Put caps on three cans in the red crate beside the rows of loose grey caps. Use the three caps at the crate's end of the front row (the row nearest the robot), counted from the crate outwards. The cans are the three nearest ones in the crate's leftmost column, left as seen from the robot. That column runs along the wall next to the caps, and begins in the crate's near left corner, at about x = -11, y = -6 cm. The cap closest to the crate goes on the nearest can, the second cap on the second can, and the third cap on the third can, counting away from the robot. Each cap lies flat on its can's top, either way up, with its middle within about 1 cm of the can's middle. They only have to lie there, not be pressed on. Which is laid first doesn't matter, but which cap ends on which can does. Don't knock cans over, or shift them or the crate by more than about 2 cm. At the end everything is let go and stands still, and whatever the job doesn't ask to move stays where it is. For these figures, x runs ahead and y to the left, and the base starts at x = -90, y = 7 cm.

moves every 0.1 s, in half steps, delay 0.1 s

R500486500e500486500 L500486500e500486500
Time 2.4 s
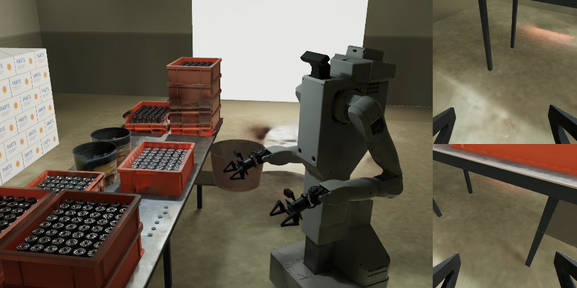C520 R512728761413537467464499593089e662717814 L562728645415537464461500592089e706716712 E500540

R498474506e497472501 L497468503e498472499
R498462506e497460501 L495454502e498462499
R498456504e497456501 L497450501e498456499
R499456502e499456502 L497450501e498456499
R499456502e500456500 L497450501e498456499
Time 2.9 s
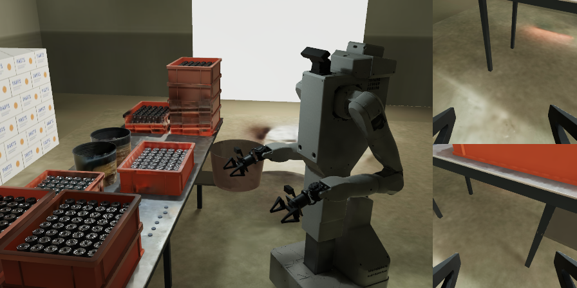C520 R512721761413537467464499593089e662711814 L562723645415538464461500592089e706710712 E500540

R500456500e500456500 L497450501e498456499
R500456500e500454500 L497450501e498454499
R498454499e498454499 L499452502e500454500
R500454500e500454500 L499452502e500454500
R500454500e500456500 L500454500e500456500
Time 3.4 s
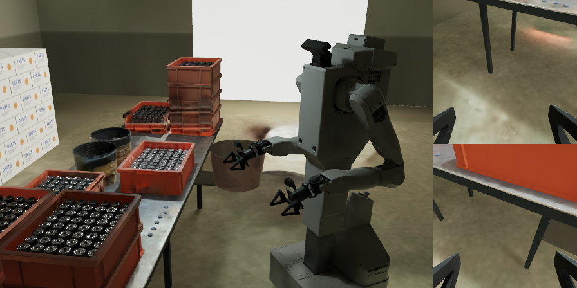C520 R512712761413537467464499593089e662702814 L562714645415538464461500592089e706701712 E500540

R499454502e500456500 L498452499e498456499
R497456501e498456499 L497452501e498456499
R500454500e500454500 L497452501e500454500
R500454500e500454500 L500452500e500454500
R498454499e498454499 L500454500e500454500
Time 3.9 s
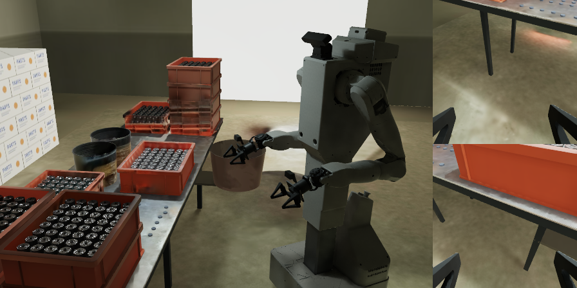C520 R512704761413537467464499593089e662693814 L562705645415538464461500592089e706692712 E500540

R499456502e498456499 L499454502e500454500
R499454502e500456500 L497452501e500456500
R500454500e500456500 L500454500e500456500
R498454499e498456499 L500454500e500454500
R500454500e500454500 L500452500e500454500
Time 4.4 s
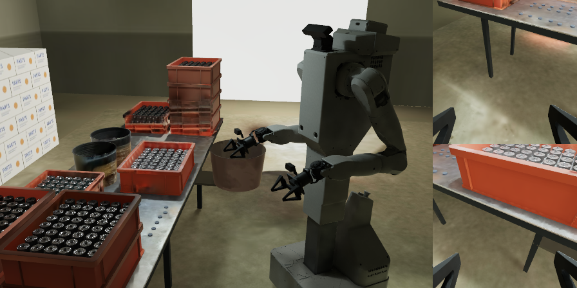C520 R512695761413537467464499593089e662685814 L562696645415538464461500592089e706684712 E500540

R500454500e500454500 L498452499e500454500
R497454501e498456499 L497452501e500456500
R499456502e498456499 L499454502e500456500
R500454500e500456500 L500454500e500454500
R498454499e500454500 L500454500e500454500
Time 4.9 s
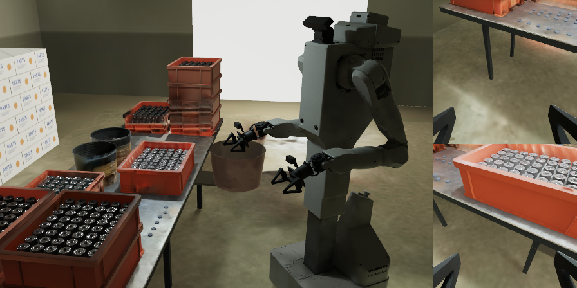C520 R512686761413537467464499593089e662676814 L562688645415538464461500592089e706675712 E500540

R498454499e498454499 L499452502e500454500
R499454502e500456500 L499452502e500456500
R500460500e500462500 L498460499e498462499
R500476500e500476500 L498472499e498476499
R500488500e500488500 L500486500e500488500
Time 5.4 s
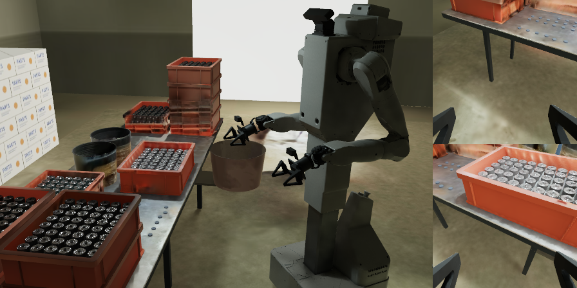C520 R512678761413537467464499593089e661669813 L562680645415538464461500592089e706668712 E500540

R499494502e500494500 L499494502e500494500
Re498498499 Le500498500
Re500498500 L497496501e500498500
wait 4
B504504500
B508507500
B511510500
B514512500
B515513500
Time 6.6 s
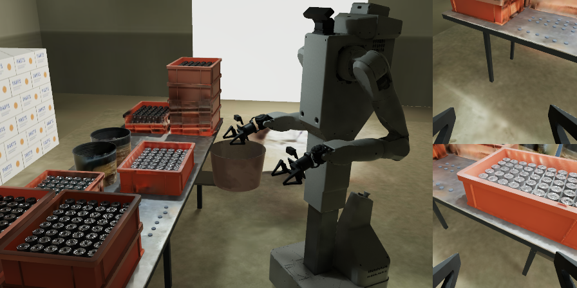C520 R510678759413537467464498593089e660668812 L561679643415538464461500592089e705667710 E500540

B516514500
B516514500
B516514500
B516514500
B516514500
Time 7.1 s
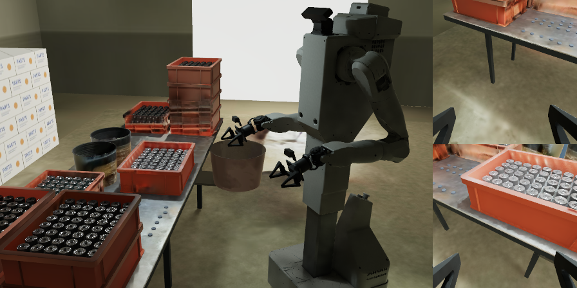C520 R508678753413537467464498593089e658668806 L558679638415538464461500592089e702667704 E500540

B516514500
B516514500
B516514500
B516514500
B516514500
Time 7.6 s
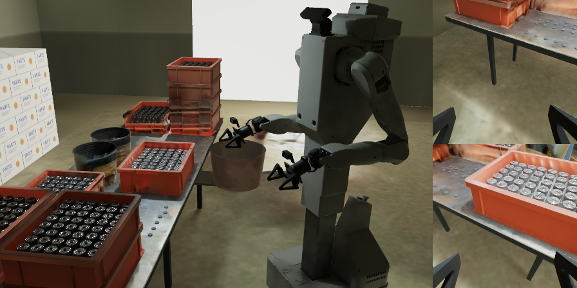C520 R505678748413537467464498593089e655668800 L555679632415538464461500592089e699667699 E500540

B516514500
B516514500
B516513500
B515513500
B515513500
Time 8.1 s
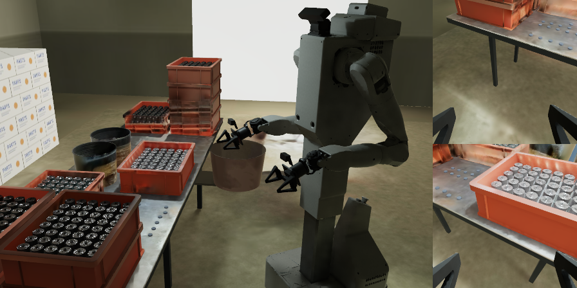C520 R502678742413537467464498593089e652668795 L552679626415538464461500592089e696667693 E500540

B515514500
B516514500
B516514500
B516514500
B516514500
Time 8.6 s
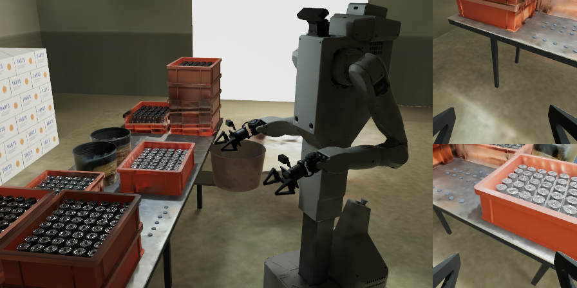C520 R499678737413537467464498593089e649668789 L549679621415538464461500592089e694667687 E500540

B516514500
B516514500
B516514500
B516514500
B516514500
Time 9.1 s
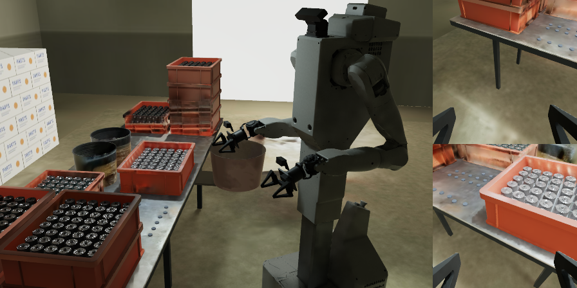C520 R496678731413537467464498593089e646668783 L546679615415538464461500592089e691667682 E500540

B516513500
B516513500
B516513500
B515514500
B515514500
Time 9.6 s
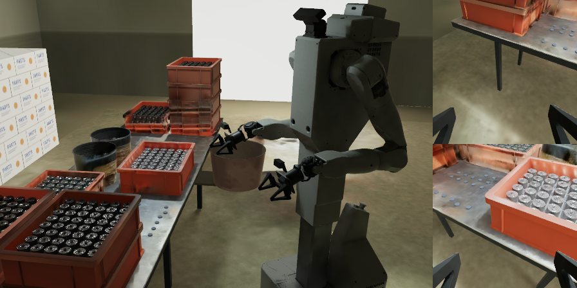C520 R493678725413537467464498593089e643668778 L543679610415538464461500592089e688667676 E500540

B516514500
B516514500
B516514500
B516514500
B516514500
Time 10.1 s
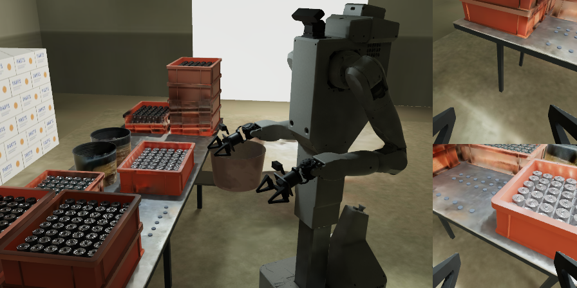C520 R490678720413537467464498593089e641668772 L541679604415538464461500592089e685667670 E500540

B516514500
B516514500
B516514500
B516513500
B516513500
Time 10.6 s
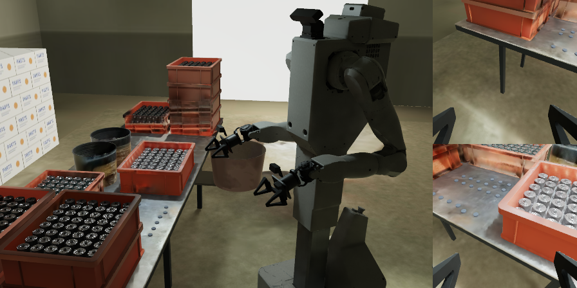C520 R488678714413537467464498593089e638668766 L538679598415538464461500592089e682667665 E500540

B515513500
B515514500
B515514500
B516514500
B512511500
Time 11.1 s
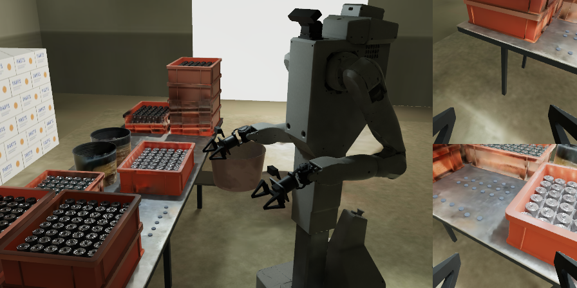C520 R485678708413537467464498593089e635668761 L535679593415538464461500592089e680667660 E500540

B509507500
B505504500
hold
hold
hold
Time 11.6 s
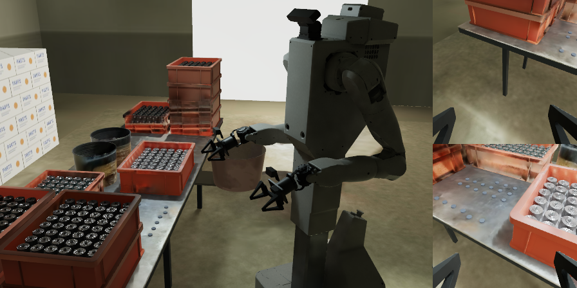C520 R484678706413537467464498593089e632668760 L534679591415538464461500592089e678667657 E500540

R489500485502484496460
R479504472502468494460
R458504455508456492462
R440500447511454489483
R424502423514450486500
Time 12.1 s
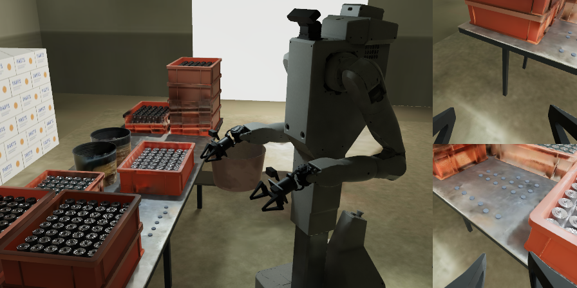C520 R479681699427544448441499581036e618670768 L534679591415538464461500592089e678667657 E500540

R410502404517448485500e283506543
R400514392525444482500e252490530
R390526379531438476500e219470516
R377538369541434474500e187446498
R362548358551428471500e154422474
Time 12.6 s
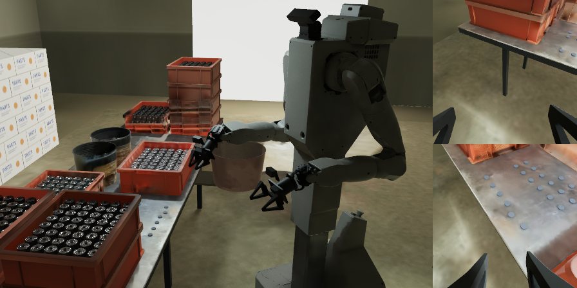C520 R469685681449555434420500561036e587671774 L534679591415538464461500592089e678667657 E500540

R345568352564426470500e133398441
R331584344574424468500e116372402
R320600343587426467500e110350365
R307612343598426467500e108328323
R306624357607430466500e122314294
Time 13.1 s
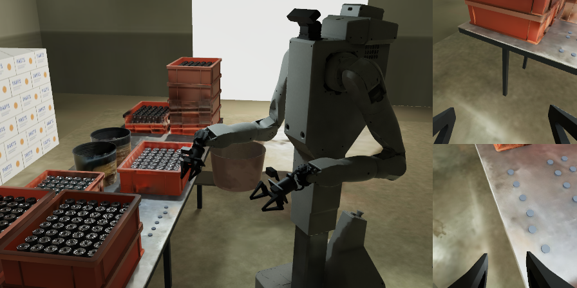C520 R462692664469566432409501542036e563668769 L534679591415538464461500592089e678667657 E500540

R304636372617434468500e139302264
R309640397623440471500e162298254
R316640422628448473500e189296242
R327626442618454477500e223308258
R333612464609460482500e256320274
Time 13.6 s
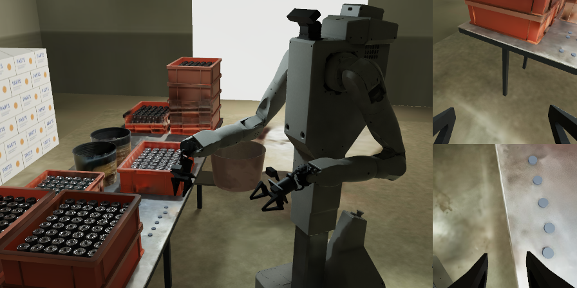C520 R457706649486580441403503526036e543662756 L534679591415538464461500592089e678667657 E500540

R339592486600468487500e287332297
R346574506590474492500e317346320
R359550517578480495500e343362345
R373530525566484497500e371378371
R389512528554490501500e398396397
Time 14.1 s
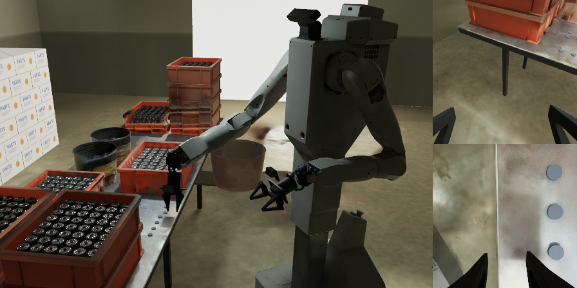C520 R448719644497593462401503515036e526652741 L534679591415538464461500592089e678667657 E500540

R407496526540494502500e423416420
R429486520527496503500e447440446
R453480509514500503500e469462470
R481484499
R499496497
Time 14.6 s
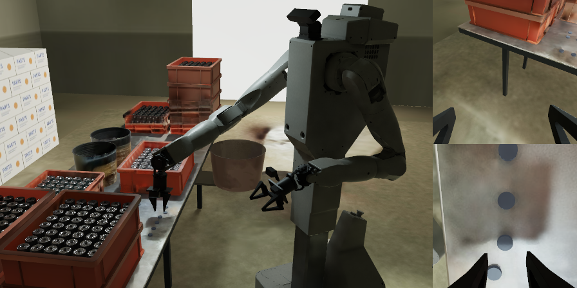C520 R435718647497598479401499513036e516642731 L534679591415538464461500592089e678667657 E500540

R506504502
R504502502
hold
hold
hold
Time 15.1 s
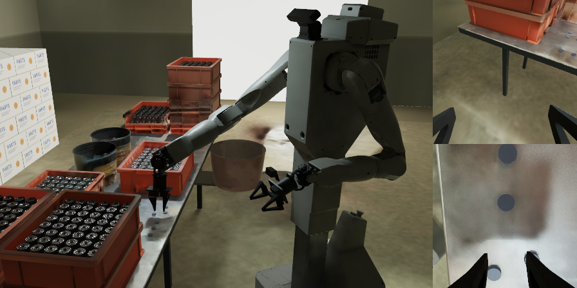C520 R436719648497598480401499512036e516642730 L534679591415538464461500592089e678667657 E500540

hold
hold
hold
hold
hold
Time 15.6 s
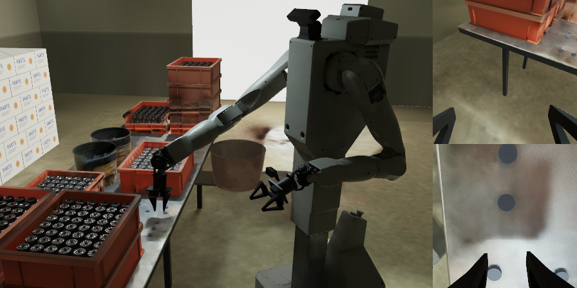C520 R436719648497598480401500513036e515642730 L534679591415538464461500592089e678667657 E500540

R487498510
R475498520
R454500537
R439494544
R438494541
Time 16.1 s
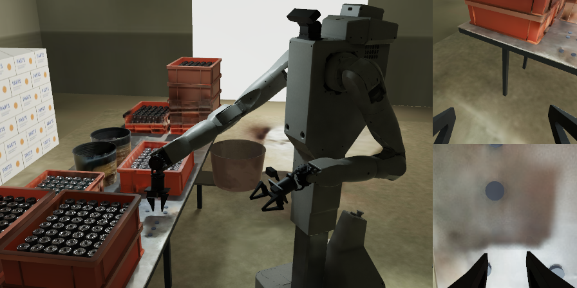C520 R431721654498598480401500512036e514640729 L534679591415538464461500592089e678667657 E500540

R445494534
R463500522
R480506507
R490508498
R496506494
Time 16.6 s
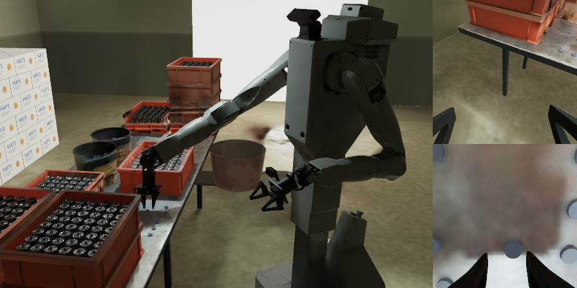C520 R422724661498598481401500513036e511636726 L534679591415538464461500592089e678667657 E500540

R496500494
R495494496
R495492496
R495492496
R495492496
R495492496
R497492497
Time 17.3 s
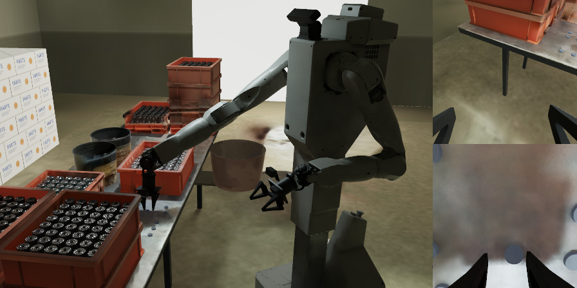C520 R422724660498598481401500513036e511636724 L534679591415538464461500592089e678667657 E500540

R498494499
hold
hold
R496504500
R492508499
R494506498
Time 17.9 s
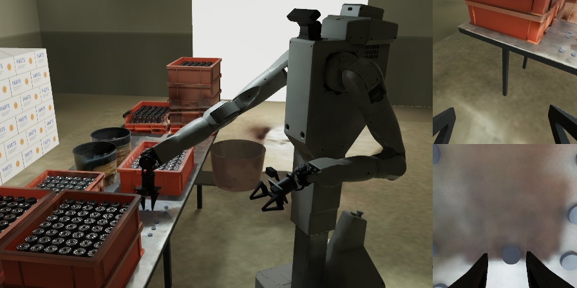C520 R421725661497598481401500513036e511635723 L534679591415538464461500592089e678667657 E500540

R499502493
R500500496
hold
R500498500500498500474
R500498500500498500474
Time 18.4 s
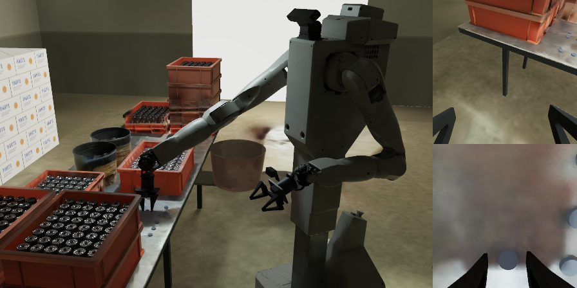C520 R421726660498598480401500512025e511634720 L534679591415538464461500592089e678667657 E500540

R498496499500500500486
R500496500500500500494
R501498498500500500494
R502498501500500500494
R502498501500500500504
hold
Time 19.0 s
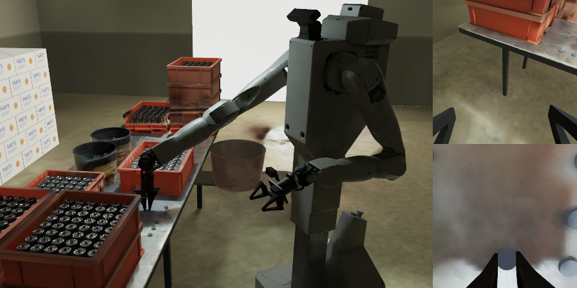C520 R421725659497598480401500512017e511634720 L534679591415538464461500592089e678667657 E500540

hold
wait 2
R499480502
R500462500
R498436514
R498424532
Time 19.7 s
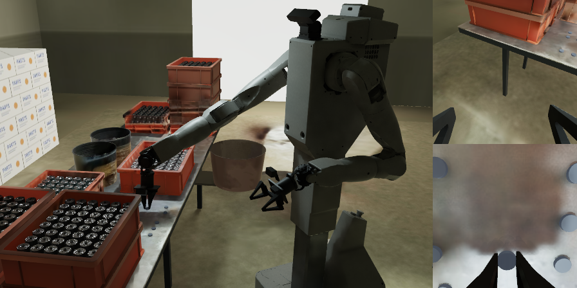C520 R421718657498598479401500512017e510634727 L534679591415538464461500592089e678667657 E500540

R499424566
R497430592
R501428619
R501420633
R503416640497502501500e511482645
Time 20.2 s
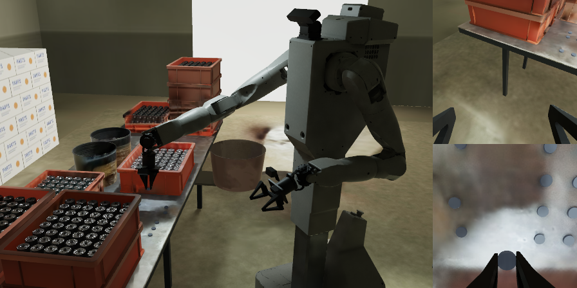C520 R422700675497598479401500511017e509633752 L534679591415538464461500592089e678667657 E500540

R505414645e520478647
R510438643496500500500e527480634
R514464640e532482621
R514498614497500501500e534494592
R512522585
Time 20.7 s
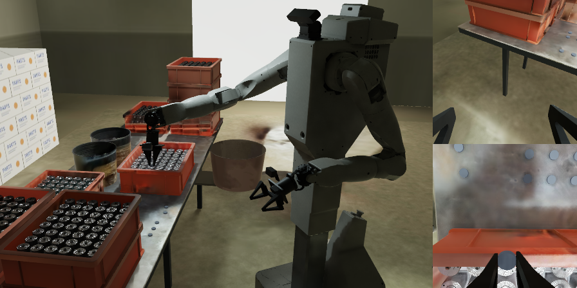C520 R422686704496597475401499512017e513630776 L534679591415538464461500592089e678667657 E500540

R512546544496500498500
R516556513
R510550502
R507542499
R503526497
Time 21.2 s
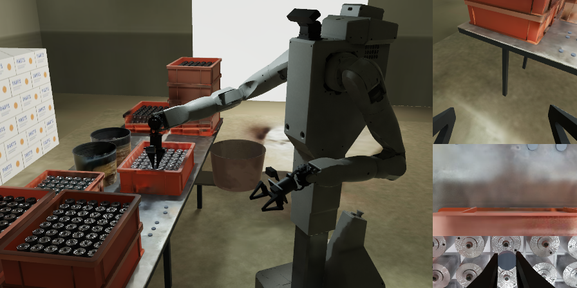C520 R424697711497597474401500512017e517632782 L534679591415538464461500592089e678667657 E500540

R502518496
R502508496
R501504498
hold
hold
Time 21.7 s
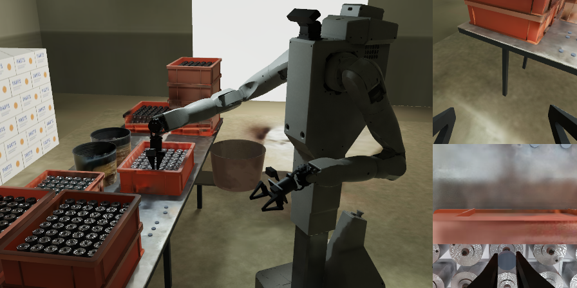C520 R424700710497596474401500512017e518634780 L534679591415538464461500592089e678667657 E500540

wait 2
R502504494
R503508493
R500508494
R502508496
R500502500500500500514
R500498500500500500508
